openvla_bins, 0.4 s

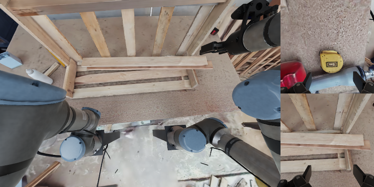R 315 -187 442, -6 -16 99, 100 -4 5, 88. L -689 121 647, -24 34 91, 3 94 -34, 87. Camera 761, 3 -34 -94

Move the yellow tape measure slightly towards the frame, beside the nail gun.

128 128 128 128 128 128 255 120 141 161 128 128 128 254
